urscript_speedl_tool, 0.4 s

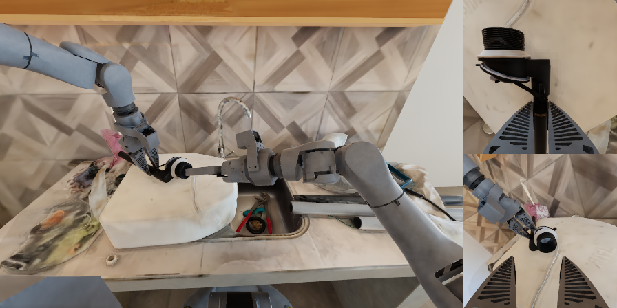R -93 338 470, -81 39 44, 58 47 66, 88. L -293 392 565, 2 98 20, -58 18 -80, 26. Base. Camera 560, 0 50 86, 100 0 0

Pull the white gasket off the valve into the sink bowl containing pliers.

speedl(in_tool([-0.006, 0.014, 0.041, 0.04, -0.03, -0.02]), a=5) # right
rq_move(69) # right
speedl(in_tool([-0.002, 0.001, -0.001, 0.00, 0.00, -0.01]), a=5) # left
rq_move(255) # left
set_base([0.000, 0.000, 0.000])
